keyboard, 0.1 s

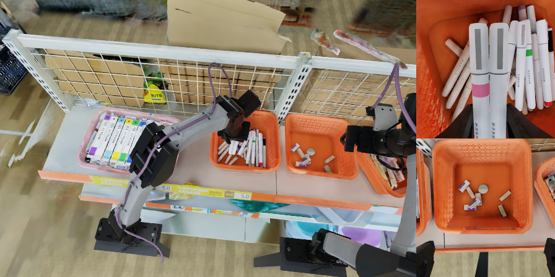R 434 605 315, 3 89 46, 99 2 -11, 90. L 116 799 433, 21 96 19, 95 -15 -26, 26. Camera 909, 2 88 47, 100 -2 0

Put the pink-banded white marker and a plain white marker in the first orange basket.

L> d3 f6 x6
